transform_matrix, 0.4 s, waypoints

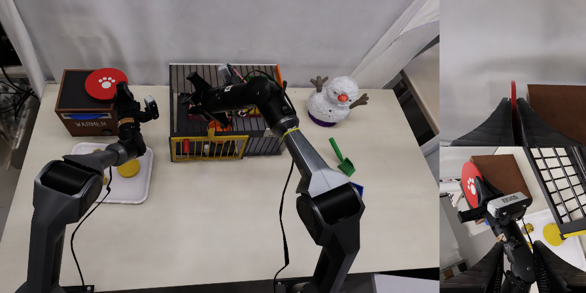R 450 3 277, 31 69 -65, -34 -56 -76, 25. L 591 208 172, 97 23 0, 0 0 -100, 4. Camera 3 3 867, 48 -11 -87, -3 -99 10
right matrix: 0.887 -0.342 0.312 0.450 -0.458 -0.557 0.693 0.003 -0.063 -0.757 -0.651 0.277; gripper: 0.025
left matrix: 0.228 -0.002 0.974 0.591 -0.974 0.004 0.228 0.208 -0.005 -1.000 -0.001 0.172; gripper: 0.004

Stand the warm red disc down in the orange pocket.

right matrix: 0.887 -0.340 0.313 0.450 -0.458 -0.556 0.694 0.004 -0.062 -0.759 -0.648 0.277; gripper: 0.026
left matrix: 0.225 -0.001 0.974 0.590 -0.974 0.006 0.225 0.208 -0.006 -1.000 0.000 0.177; gripper: 0.000
